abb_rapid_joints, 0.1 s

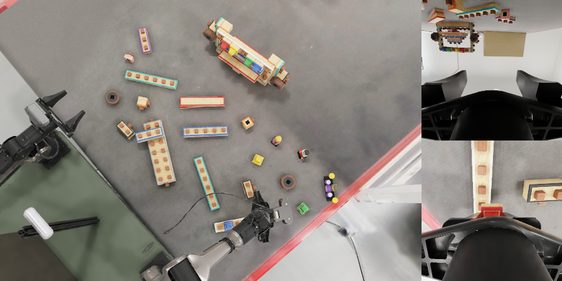R joints -9 112 -78 -5 51 22, 405 -383 70, 16 -6 -99, 48 88 2, 30. L joints 2 1 2 -3 13 1, 182 304 171, 99 2 -13, -2 100 -4, 86. Camera 304 -226 1498, 10 10 -99, 74 -68 0
T_ROB_R: MoveAbsJ [-9.1,111.6,-78.2,-5.4,51.0,22.2], vmax, fine, tool0;
T_ROB_R: g_MoveTo 30.4;
T_ROB_L: MoveAbsJ [2.0,0.9,1.5,-3.2,12.6,1.0], vmax, fine, tool0;
T_ROB_L: g_MoveTo 85.8;

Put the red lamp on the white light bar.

T_ROB_R: MoveAbsJ [-10.1,111.8,-77.2,-7.3,50.2,24.3], vmax, fine, tool0;
T_ROB_R: g_MoveTo 17.4;
